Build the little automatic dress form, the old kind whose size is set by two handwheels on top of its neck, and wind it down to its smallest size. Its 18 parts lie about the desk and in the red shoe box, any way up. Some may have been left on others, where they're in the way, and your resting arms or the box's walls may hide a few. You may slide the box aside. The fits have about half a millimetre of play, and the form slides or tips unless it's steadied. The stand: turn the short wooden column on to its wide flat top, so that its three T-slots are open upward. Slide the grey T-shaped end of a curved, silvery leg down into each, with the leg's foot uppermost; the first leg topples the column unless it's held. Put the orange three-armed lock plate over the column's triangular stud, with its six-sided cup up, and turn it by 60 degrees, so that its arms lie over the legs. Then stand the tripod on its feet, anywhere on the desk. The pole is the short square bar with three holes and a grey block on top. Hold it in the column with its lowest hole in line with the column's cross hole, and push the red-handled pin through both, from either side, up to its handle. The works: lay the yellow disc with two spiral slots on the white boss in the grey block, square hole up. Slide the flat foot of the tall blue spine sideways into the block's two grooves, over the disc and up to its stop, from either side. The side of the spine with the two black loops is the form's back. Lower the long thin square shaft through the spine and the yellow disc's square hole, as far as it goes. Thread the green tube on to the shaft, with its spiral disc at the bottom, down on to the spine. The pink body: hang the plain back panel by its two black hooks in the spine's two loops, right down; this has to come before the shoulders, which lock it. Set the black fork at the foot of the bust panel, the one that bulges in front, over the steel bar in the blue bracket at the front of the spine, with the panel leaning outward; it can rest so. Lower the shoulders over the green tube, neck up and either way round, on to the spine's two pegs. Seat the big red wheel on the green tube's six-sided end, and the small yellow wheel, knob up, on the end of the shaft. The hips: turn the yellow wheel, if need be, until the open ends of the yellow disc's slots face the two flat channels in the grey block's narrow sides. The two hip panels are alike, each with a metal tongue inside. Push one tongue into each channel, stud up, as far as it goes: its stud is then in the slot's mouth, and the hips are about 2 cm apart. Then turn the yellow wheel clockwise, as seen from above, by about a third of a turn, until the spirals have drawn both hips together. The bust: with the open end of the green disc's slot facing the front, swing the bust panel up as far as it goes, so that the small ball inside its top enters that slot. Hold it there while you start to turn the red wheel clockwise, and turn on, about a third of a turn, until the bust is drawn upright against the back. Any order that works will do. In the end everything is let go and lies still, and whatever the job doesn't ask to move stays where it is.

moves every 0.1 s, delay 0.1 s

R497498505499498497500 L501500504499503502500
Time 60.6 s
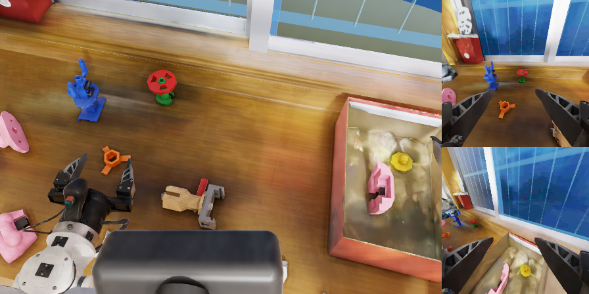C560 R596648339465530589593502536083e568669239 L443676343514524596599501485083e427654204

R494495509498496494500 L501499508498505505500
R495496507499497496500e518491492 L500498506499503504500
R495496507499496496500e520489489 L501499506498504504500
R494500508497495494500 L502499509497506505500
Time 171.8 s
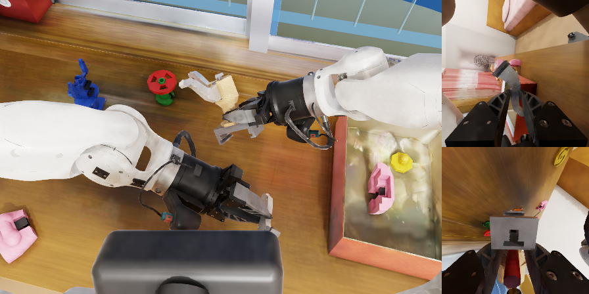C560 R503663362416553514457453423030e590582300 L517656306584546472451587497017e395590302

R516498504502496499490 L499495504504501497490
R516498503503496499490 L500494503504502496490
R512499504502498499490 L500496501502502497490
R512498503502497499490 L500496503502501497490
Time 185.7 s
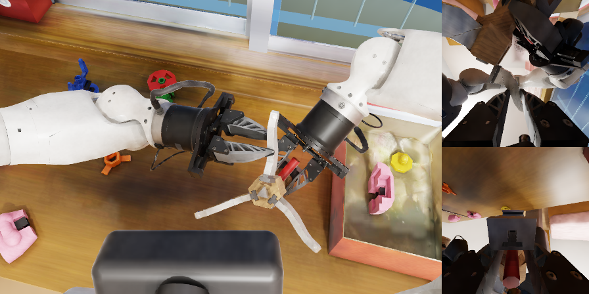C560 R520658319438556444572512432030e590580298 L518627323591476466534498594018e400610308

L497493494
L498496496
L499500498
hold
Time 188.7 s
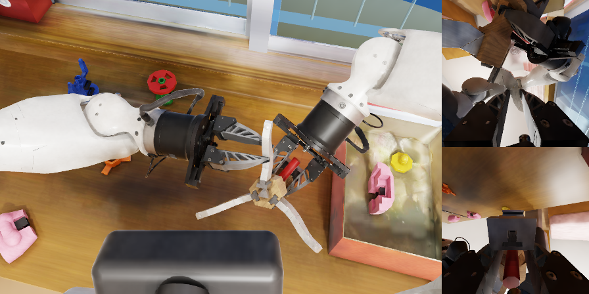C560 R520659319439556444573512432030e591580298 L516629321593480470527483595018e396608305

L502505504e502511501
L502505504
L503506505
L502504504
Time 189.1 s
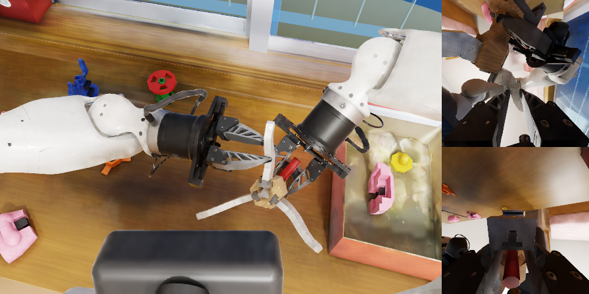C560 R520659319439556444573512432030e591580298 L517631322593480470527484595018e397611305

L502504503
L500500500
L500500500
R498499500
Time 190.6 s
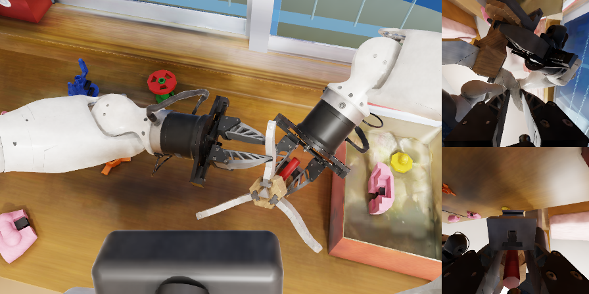C560 R520659319439556444572512432030e590580298 L518632323593480470527483595018e398612306

L500501500
L500501501
L500503502
L500504503
L501506504
L500500500
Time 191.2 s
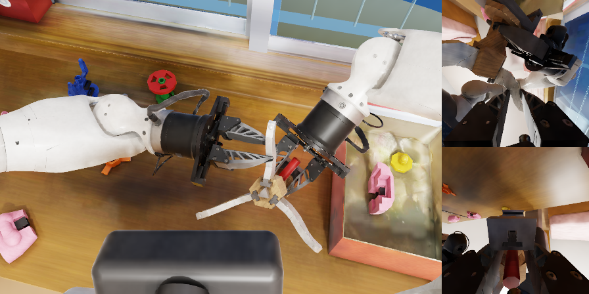C560 R520659319439556445573512432030e590580298 L518633323593479470527483595018e399612307

L500500500500500500490
hold
hold
hold
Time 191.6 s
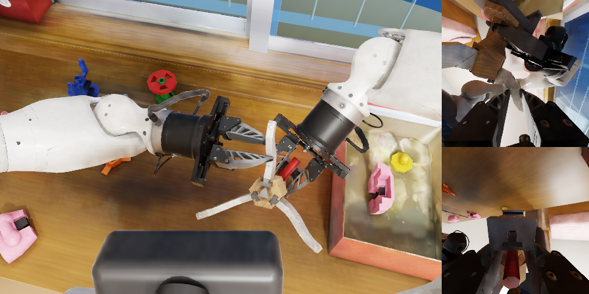C560 R520659319439556444572512432030e590580298 L518633323593479470527483595018e399612307

hold
L500501501
L500502501
L501504503
L501506505
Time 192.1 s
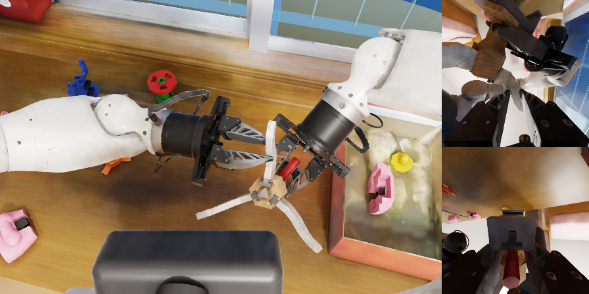C560 R520659319439556444573512432030e590580298 L518633323593479470527483595018e399613307

L501508506
L502508506e502510499
L502505503e501511499
L501505504
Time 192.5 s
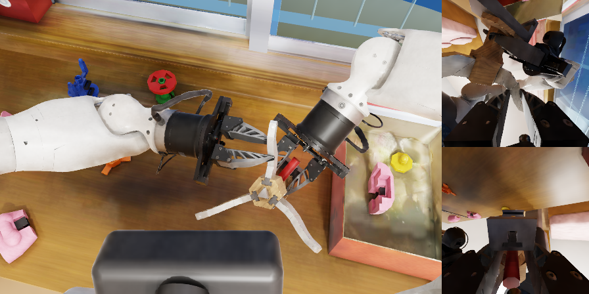C560 R520659319439556444573512432030e590580298 L519635325593479469527483595018e400615308

L500504504
L500504503
L500503503
L500503503
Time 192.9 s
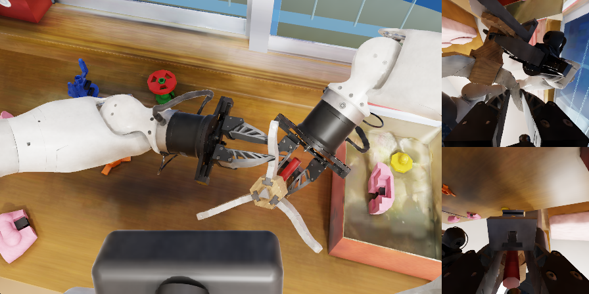C560 R520659319439557445573512432030e590580298 L519635325593479469528483594018e401616308

L500503503
L500503503
L500503503
L500503503
L500503503500499501518
L500503503500499501518
L499503502500500501514
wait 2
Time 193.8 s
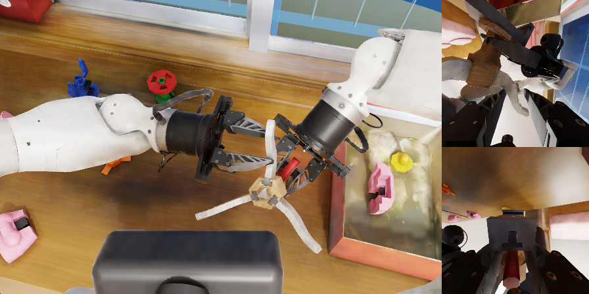C560 R520659319439556444573512432030e590580298 L519636326593479470527483595035e401616308

hold
hold
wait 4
L495501502
L489502504
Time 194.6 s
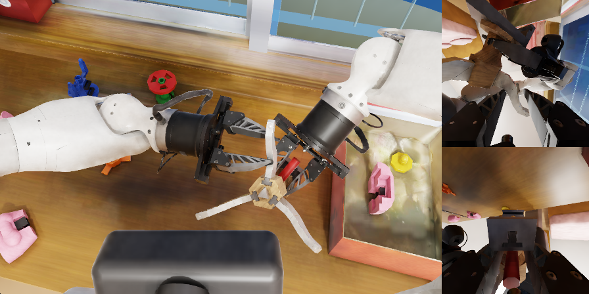C560 R520659319439556444573512432030e590580298 L519636326593480469528483595035e401616307

L488503505
L489504506498499501520
L488504508496499502520
L487505509495499503511
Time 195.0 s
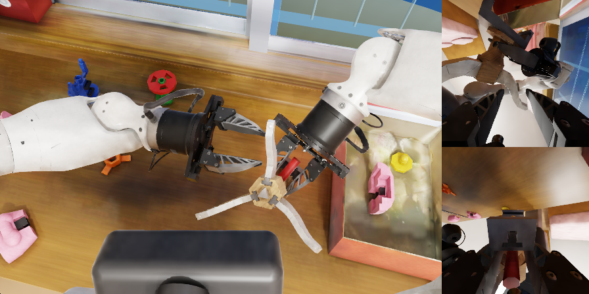C560 R520659319439556444573512432030e590580298 L514637328593480469528485595049e399616306

L488505509495499504500
L489505508495500503500
L490504510494499504500
L491506511492499506500
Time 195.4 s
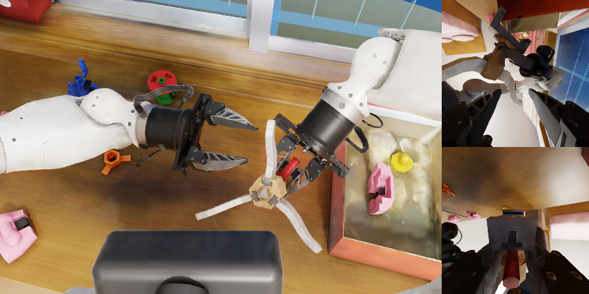C560 R520659319439556444573512432030e590580298 L510639331594482471528494596055e397616305

L490505511491499506500
L492504509493499504500
L492504509493499504500
L491505510491499506500
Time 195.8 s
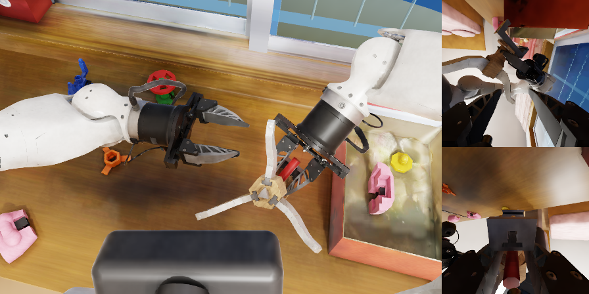C560 R520659319439556444573512432030e590580298 L507641335595486474528508596055e396615304

L489506511490498506500
L492504508493498504500
L493505507493499504500
L491505509491499505500
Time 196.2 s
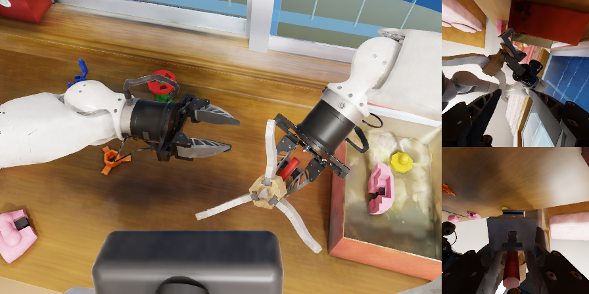C560 R520659319439556444573512432030e590580298 L504644338597490477525522594055e395614303

L489506510490498506500
L492504507494498504500
R497503503500501501490 L493504507494498503500
R494506507500503502490 L491505508490498505500
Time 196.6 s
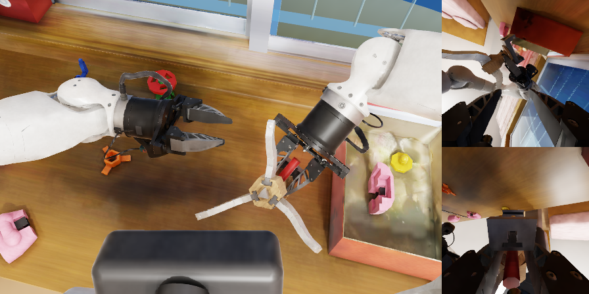C560 R520659319438556445572512432030e590581298 L501646341598494479521535591055e394613303

R492507508499504502490 L488507510489498506500
R494504504e502510502 L493503506494498503500
R493504505499502502490e503511502 L495502505496498502500
R492506507499504504490 L495503504495499503500
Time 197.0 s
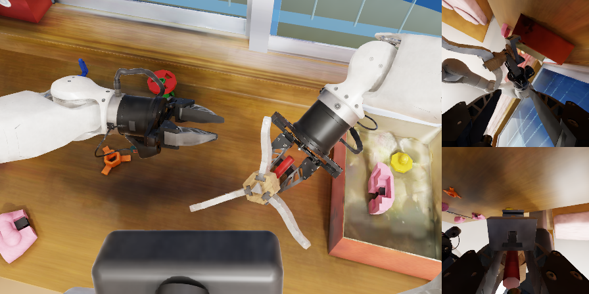C560 R517661322435554447569513429030e590583300 L498648344598498482517547586055e393612302

R491508508499505504490 L494504505495498503500
R490507508499505503490 L494503505495498502500
R490507509499505503490 L494503505495498503500
R490507509499504504490 L494503505495498503500
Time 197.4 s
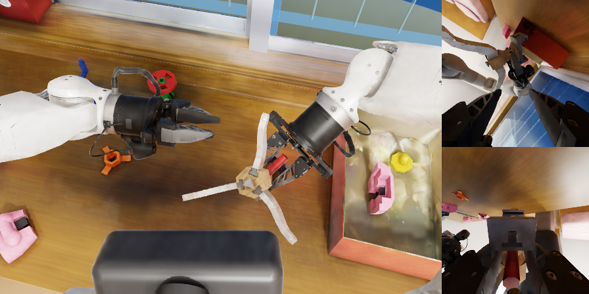C560 R514664326429551452563516424030e590587301 L496649345599500484513555583055e393611301

R493505505500502503490 L496502504497499502500
R493505505500503502490e503512500 L496503504496499502500
R491506507499504503490e503515500 L495502504495498502500
R490507509499505504490 L494503504495498502500
